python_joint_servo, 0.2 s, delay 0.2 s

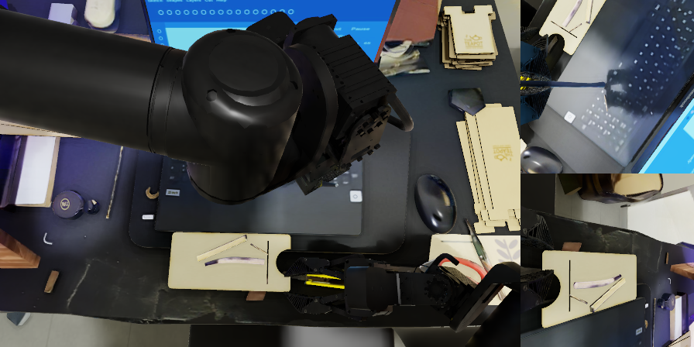R joints 13 -32 41 -96 15 -2 41, 153 16 35, -2 79 -61, 100 3 0, 25. L joints -71 25 -103 -118 163 -40 75, 295 -17 189, -6 -4 -100, 56 -83 0, 8. Camera 153 30 716, 27 7 -96, 6 -100 -6
right.servo_j([0.222, -0.562, 0.710, -1.671, 0.257, -0.034, 0.718])
right.gripper.move(0.025)
left.servo_j([-1.244, 0.444, -1.792, -2.052, 2.850, -0.691, 1.304])
left.gripper.move(0.008)

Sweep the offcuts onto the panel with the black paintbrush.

right.gripper.move(0.018)
left.servo_j([-1.215, 0.380, -1.743, -1.971, 2.873, -0.814, 1.305])
left.gripper.move(0.002)
